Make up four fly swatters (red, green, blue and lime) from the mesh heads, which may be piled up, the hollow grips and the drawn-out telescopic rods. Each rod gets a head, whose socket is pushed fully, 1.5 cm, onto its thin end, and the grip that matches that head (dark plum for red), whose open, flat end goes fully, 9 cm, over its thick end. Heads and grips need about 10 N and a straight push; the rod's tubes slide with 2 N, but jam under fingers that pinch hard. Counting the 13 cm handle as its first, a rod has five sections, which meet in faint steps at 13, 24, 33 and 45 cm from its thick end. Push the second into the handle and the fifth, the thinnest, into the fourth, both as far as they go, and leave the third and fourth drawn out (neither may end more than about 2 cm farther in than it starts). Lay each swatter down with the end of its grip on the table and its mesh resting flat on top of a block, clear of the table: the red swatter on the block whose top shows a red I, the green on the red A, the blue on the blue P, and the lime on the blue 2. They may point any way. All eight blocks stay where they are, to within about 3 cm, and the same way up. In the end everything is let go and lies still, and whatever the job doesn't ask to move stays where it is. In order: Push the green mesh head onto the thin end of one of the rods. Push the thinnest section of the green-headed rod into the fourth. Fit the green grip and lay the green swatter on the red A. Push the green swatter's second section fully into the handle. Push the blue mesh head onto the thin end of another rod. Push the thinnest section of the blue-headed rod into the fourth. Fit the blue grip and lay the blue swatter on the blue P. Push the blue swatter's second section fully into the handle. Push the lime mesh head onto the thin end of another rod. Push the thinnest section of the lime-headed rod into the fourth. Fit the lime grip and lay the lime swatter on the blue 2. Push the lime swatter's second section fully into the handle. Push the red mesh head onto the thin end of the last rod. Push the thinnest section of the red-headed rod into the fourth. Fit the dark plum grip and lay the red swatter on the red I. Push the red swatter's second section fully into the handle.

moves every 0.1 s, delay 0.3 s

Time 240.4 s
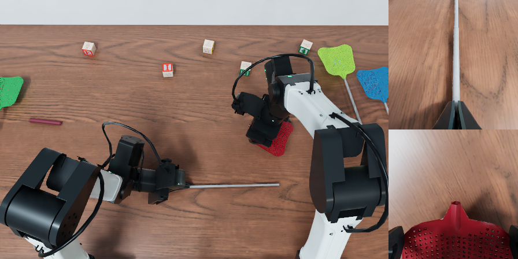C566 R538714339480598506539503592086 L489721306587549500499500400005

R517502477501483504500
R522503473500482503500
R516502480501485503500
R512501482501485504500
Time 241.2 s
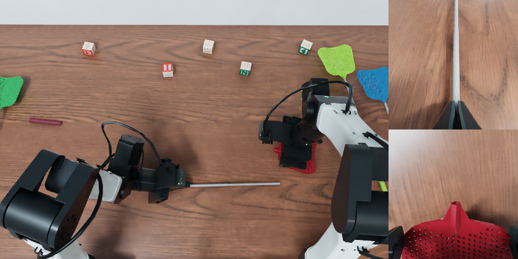C566 R554716325479598502513501599086 L489720306587548500499500400005

R503501489499493504500
R502501489499494504500
R501501490499495504500
R502501490498495504500
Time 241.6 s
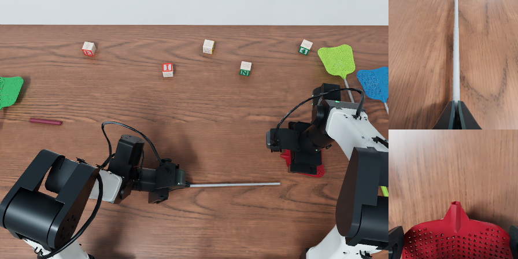C566 R557716322479598501506501600086 L489720306587548500499500400005

R502501490498495504500
R500500492498496504500
R497500494499497504500
R496500496499498503500
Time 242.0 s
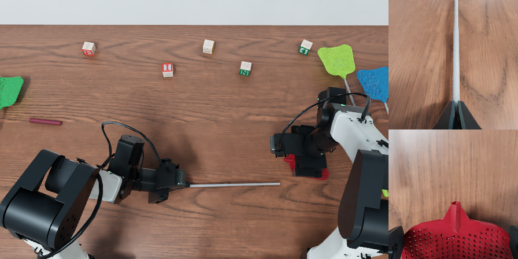C566 R560716320479598500502501600086 L489720306587548500499500400005

R496500496498499503500
R496500497498500504500
R496500497498500504500
R496501499499500503500
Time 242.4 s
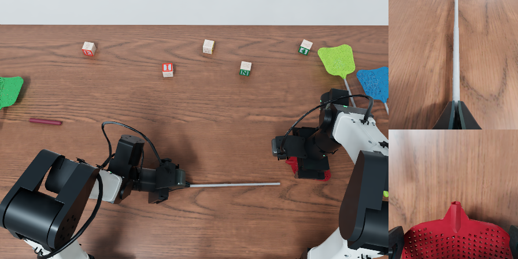C566 R560716319479598499500501600086 L489720306587548500499500400005

R497501500
R498501500
hold
hold
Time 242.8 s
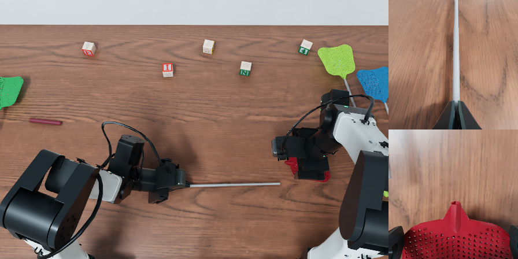C566 R559716318477597499500502600086 L489720306587549500499500400005

hold
hold
R499503492500500499490
R498504483
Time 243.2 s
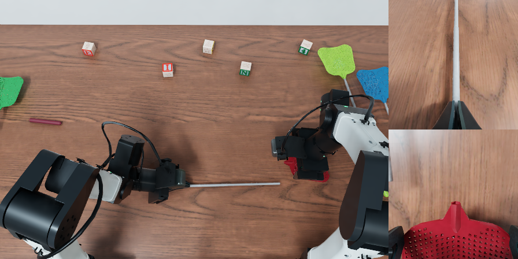C566 R559716318476597498500502600086 L489720306587549500499500400005

R499504484
R500500487502499498490
R500499490504499497490
R500499487503499497490
R501498491503499497490
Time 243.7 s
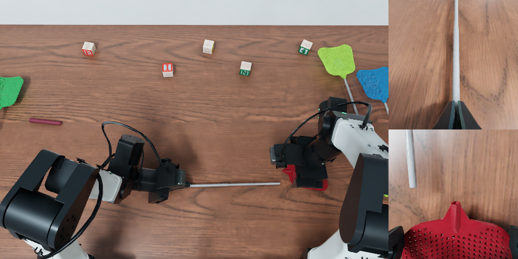C566 R558718313475597495500505600086 L489720306587549500499500400005

R502499493503499496490
R502500494503499496490
R502500492502499496490
R503500492502499496490
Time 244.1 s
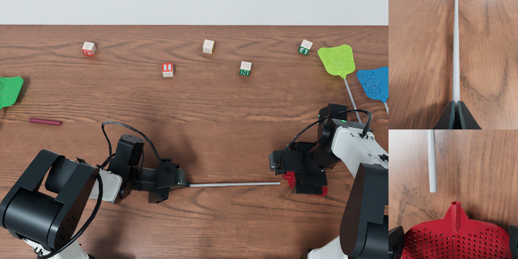C566 R557718309475597496499504600086 L489720306587549500499501400005

R503500492502499496490
R503500494503499496490
R503500497503499496490
R503499499502499496490
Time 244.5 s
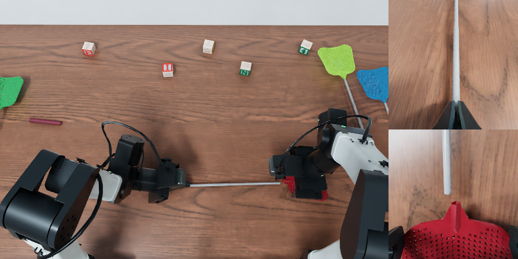C566 R557718306476597495499505600086 L489720306587549500499501400005

R504499500502499496490
R504499500502499497490
R503499500502499497490
R502499500502499497490
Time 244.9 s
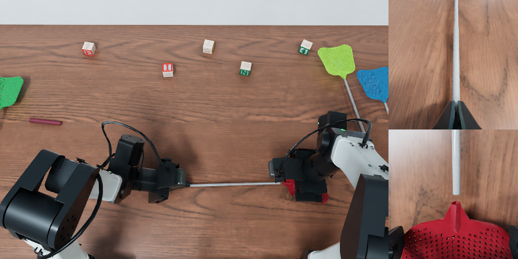C566 R557719305477597496499504600086 L489720306587549500499501400005

hold
hold
hold
hold
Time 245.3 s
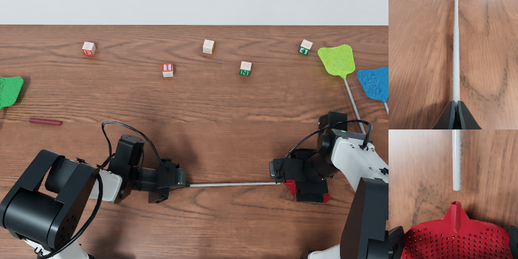C566 R558718305479598497499503600086 L489720306587549500499501400005

hold
hold
hold
hold
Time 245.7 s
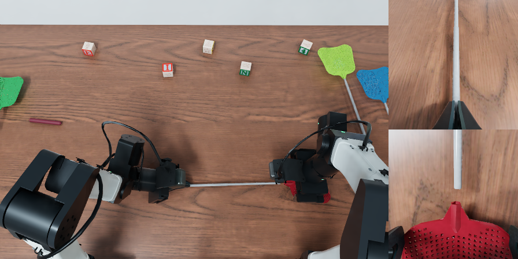C566 R558718305480598497498503600086 L489720306587549500499501400005

R499501501
R498502501
R496502501
R495502500
R496502499
R498502499
hold
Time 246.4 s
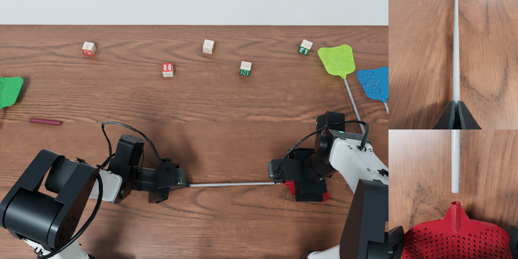C566 R557718306480598498497501600086 L489720306587549500500501400005

hold
hold
R497501500499500500490
R495500500500498500490
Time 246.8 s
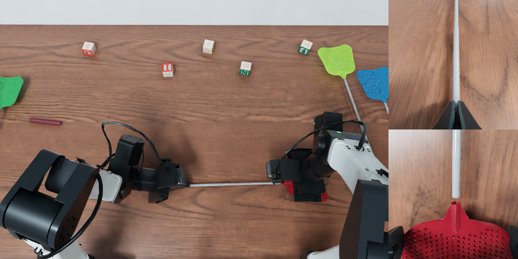C566 R556719306480598498497502600086 L489720306587549500500501400005

R495500500
R496501500500498500490
R494501500499501500490
R491501499499503501490
R480502499499504501490
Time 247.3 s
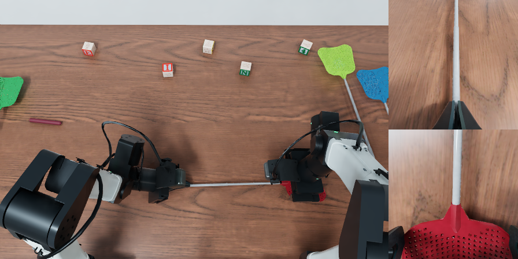C566 R555719306480598497495502600086 L489720306587549500500501400005

R469502498499504502490
R458501497499504503490
R454500496498504504490 L501498499
R461500496498505504490 L501498499
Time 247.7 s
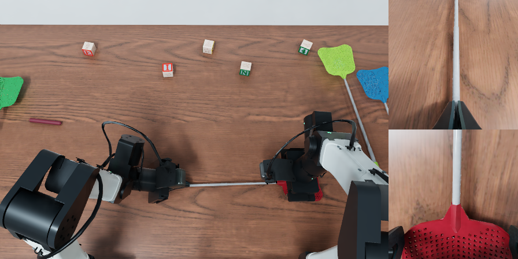C566 R550720306482598498495501600086 L488721306587550500500501400005

R464500497498505504490 L501498499
R465500497498505504490
R466501498498504504490
R476501498497504504490
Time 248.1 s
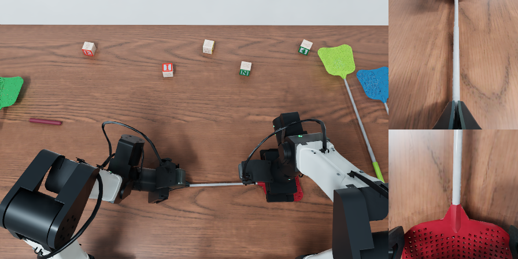C566 R538720306483598498496501600085 L489721306587550500500501400005

R479501499497503504490
R479500500497502505490
R476500501498500506490
R475499501498499508490
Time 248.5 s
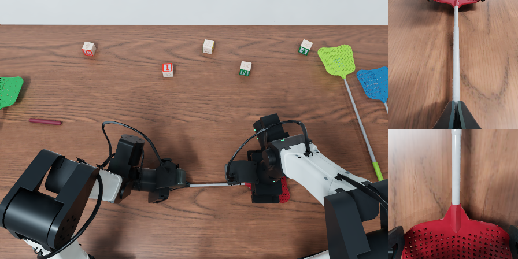C566 R532720305483599499498500600085 L489721306587549500500500400005

R474498501498499509490
R472498501497498510490 L501498499
R471497501497498510490 L501498499
R470497502497498511490 L501498499
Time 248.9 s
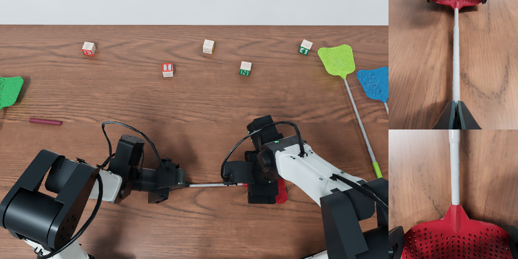C566 R530720305485599500500500600085 L488721306587550500500500400005

R472496502497499511490
R475496502497499511490
R476496502498499511490
R477496501498498511490
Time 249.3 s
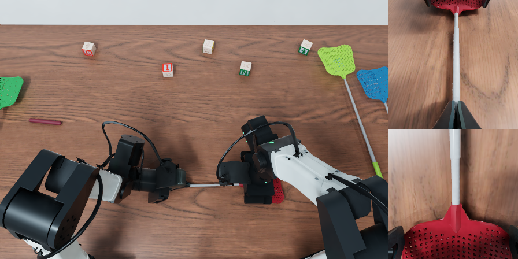C566 R528721305485599500499500600085 L488721306587550500500500400005

R478496501497498510490
R479496501497498510490
R480496501498498510490
R482495500498498509490 L500500498
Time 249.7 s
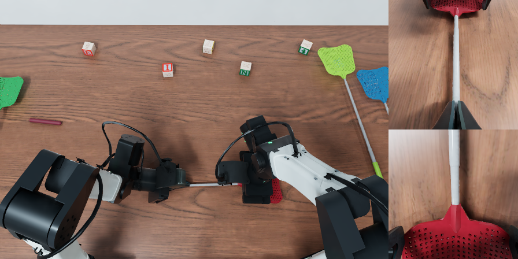C566 R527721306484599500500500600085 L489721306587549500500501400005

R484495500498499508490 L500500498
R485495500499499508490 L501500498
R487495500499499507490 L501500498
R489496500499499506490 L501500498
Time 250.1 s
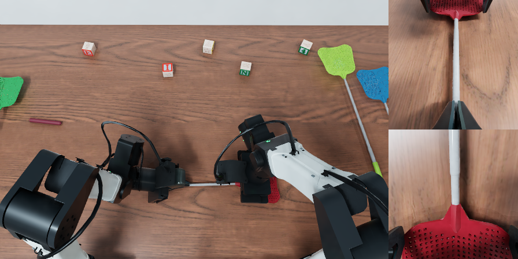C566 R526721306482598499499501600085 L488721306587549501500501400005

R490496500499499506490 L501500498
R491496500500499505490
R493496501500499504490
R494497501500499503490
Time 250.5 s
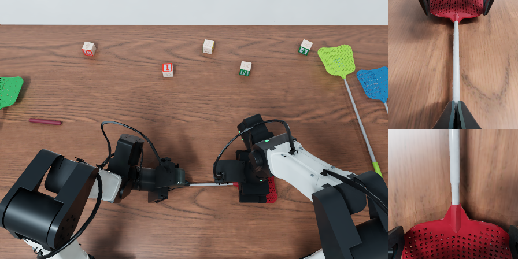C566 R524721306480598498499502600085 L488720306587549500500501400005

R494497501500499503490
R494497501500499503490
R494497501500499503490 L500501499
R494497501500499503490 L500501499
R494497501500499503490
R494497501500499503490 L500501499
R494497501500499503490 L500501499
R494497501500499503490 L500501499
R494497501500499503490 L500501499
R499497501500500502514 L500502499
R503497501500501500507 L500502499
R505492501 L500505499
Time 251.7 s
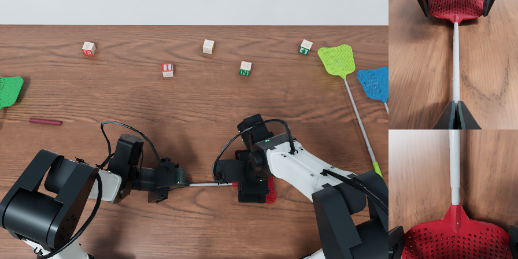C566 R524720306479598498499502600085 L488720306587548500500501400005

R519492501501502494500 L497512503500498503500
R523492502502503494495 L495516504500497505500
R524491503503503497495 L494521502498496506500
R523493504503503499492 L493521502497496506514
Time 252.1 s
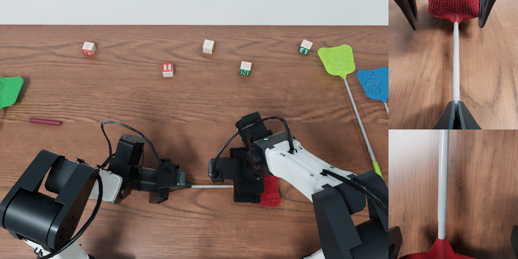C566 R519718305470595496497504600091 L490718305590544498496502400005

R523495503502502499493 L493520501497496507514
R522497500502502499492 L491511504497488507509
R522497500502502500492 L490503507497479506500
R522498499502502500492 L482495513494472507511
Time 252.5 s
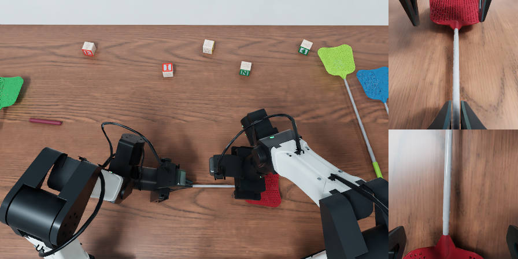C566 R518714306461592496498503600081 L491718305590543497496503400018

R522500497501501499492 L475491522491468508510
R523504495500501496495 L476495526492472508505
R523504495500502497492 L470504529492470508500
R523504495500502498494 L463510533492466508500
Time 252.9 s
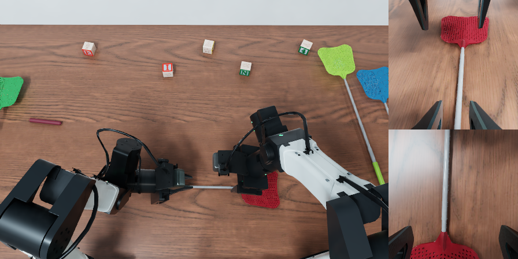C566 R517711307451587497497501600069 L490711307591540510509505401028

R522503494500502499492 L458514534493463507500
R521503493500502500493 L456515535494462507500
R521504492499502500492 L454518534492461507500
R520505491499502500493 L453518534492460506500
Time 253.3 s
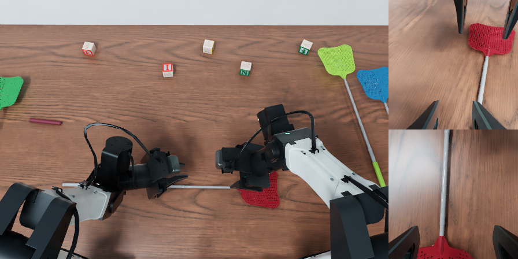C566 R516708308444582498497501600059 L485706314587540528530503405029

R520507490498502500492 L451516534494460506500
R519507489498502500492 L448517532493459505500
R519507489498502500492 L446516531493459505500
R519508489498502500492 L445515530494459505500
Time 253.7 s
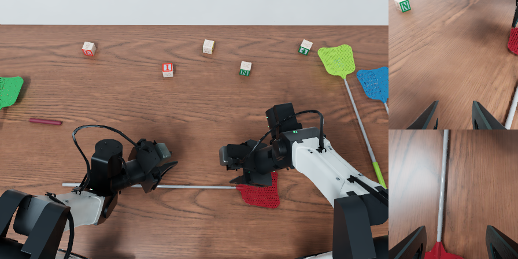C566 R516705309434576498497499600048 L477707321576542549554499416029

R517509489498502500492 L443514529495458505500
R515510489497502501492 L442513528495458505500
R506513488497502499495 L440514526495458505500
R499516489496503497500 L438512525495458505500
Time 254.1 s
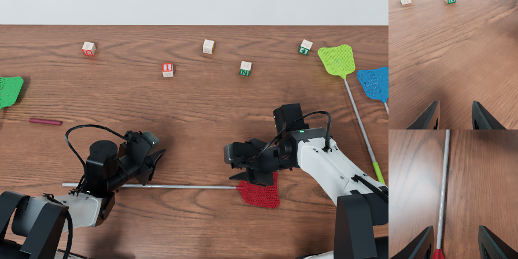C566 R515702309426568499496498600035 L469707329560543567575496435029

R493519488495503494500 L437510524496458504500
R488520487494504493500 L437509525497457504500
R488522488493505493500 L437506526498457504500
R490522490492507492500 L436507524497457505500
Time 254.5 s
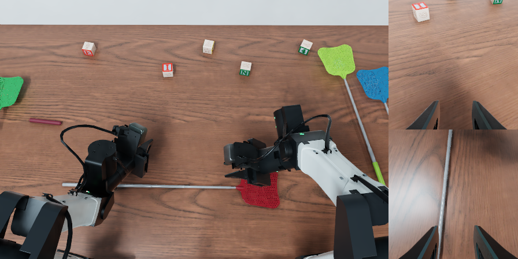C566 R510701308421561498494495600031 L459708334540547579591494458029

R490522492492508492500 L435508521496457505500
R491524493492509492500 L434507518497457505500
R491526493492509491500 L434505516498458505500
R492528494491509491500 L434505514498458505500
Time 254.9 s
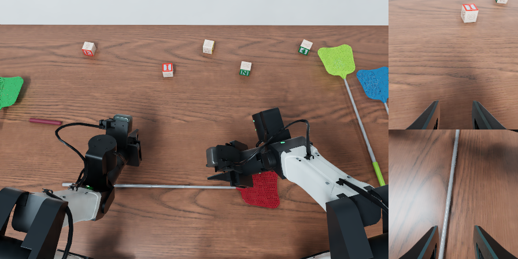C566 R499700307418557496491493599031 L449708340516548586599492486029

R492529497492510491500 L435504512498458506500
R492530499492511490500 L435503510499458506500
R492530500493511490500 L435502507499457506500
R493531502494512489500 L435502505499457506500
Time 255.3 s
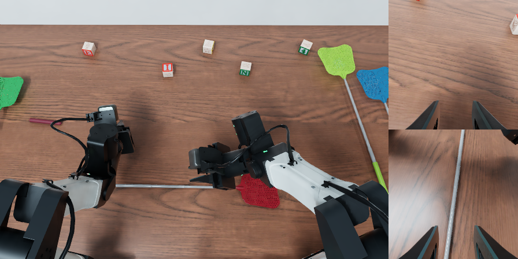C566 R488700306415552494489494599031 L438709346491551585599492515029

R493531505495512489500 L437500503500458506500
R493531507495513489500 L438499501501458507500
R492530510496513490500 L439499499500459508500
R490527513498514490500 L439498499500459508500
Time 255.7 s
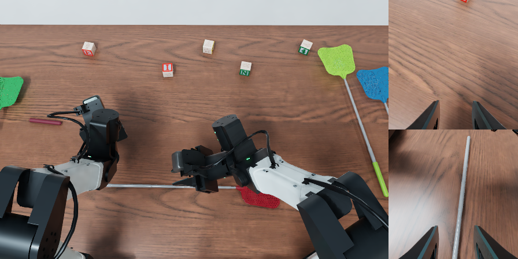C566 R478700303413548490487497599031 L427709350467555577590492544029

R489525515499514491500 L440496498501459508500
R487521518500514491500 L443495497502460509500
R496520521501514491500 L454495494503468510500
R505519523502515490500 L457495493503470510500
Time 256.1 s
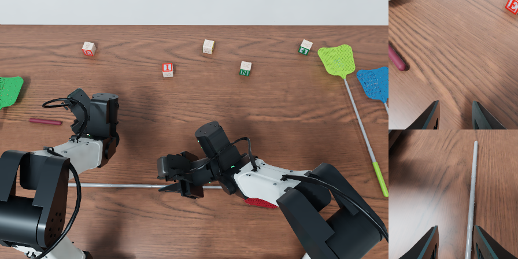C566 R470703300412546487486501599031 L416710352446558561572495569029

R512519524502515490500 L457496492501472510500
R512518523503514490500 L457496493501472511500
R512517523504513491500 L463496492501478511500
R512517523504513491500 L467496492501480512500
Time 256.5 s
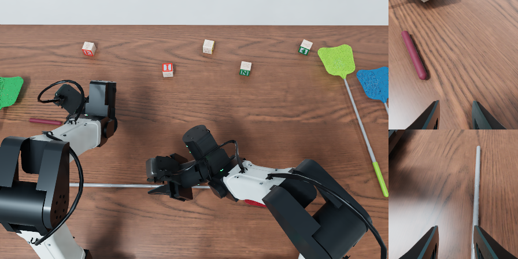C566 R466704300412546487487504599031 L409709353435559547555495583029

R512516521504512491500 L468496491499481512500
R511514518504510492500 L467497492499481512500
R510512515503508493500 L466496492499481512500
R508510511502507495500 L467496492499482512500
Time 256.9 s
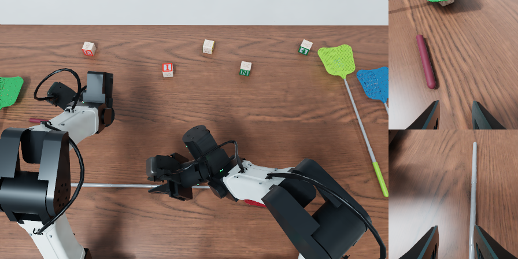C566 R466705301413548490490504599031 L405709354429560538543494590029

R506508507502504496500 L468496492499483512500
R504506503501502497500 L471496492499486513500
R503504501 L474497491499488513500
R502503499 L476497490498490513500
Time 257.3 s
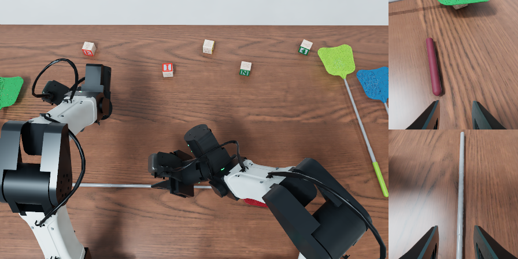C566 R468707305415552496497501600031 L402709354426561530534494594029

R501501498 L477497490497492513500
R501501498 L477497490497492513500
R501501498 L477497490496492513500
R500500498 L479496491497493512500
